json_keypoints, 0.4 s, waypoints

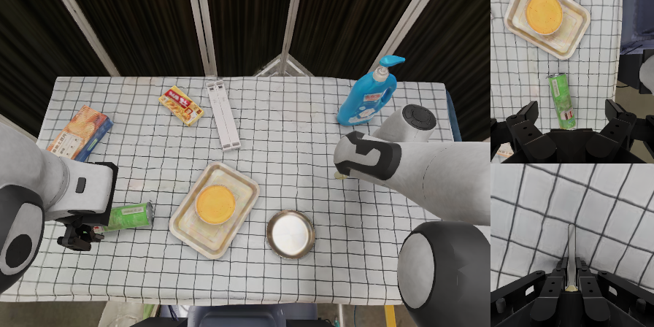R 534 -375 20, 1 0 -100, -96 -28 -1, 9. L 333 249 308, -1 -1 -100, -100 0 1, 85. Camera 229 -25 863, 35 0 -94, 2 -100 0
{"right": {"points": [533.3, -375.1, 139.9, 547.7, -370.7, 20.0, 520.4, -378.8, 19.8]}, "left": {"points": [333.6, 249.8, 428.3, 280.5, 248.9, 308.6, 385.4, 248.8, 308.0]}}

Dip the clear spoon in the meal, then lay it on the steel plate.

{"right": {"points": [521.8, -293.8, 210.2, 522.0, -312.7, 91.3, 502.1, -314.2, 93.1]}}
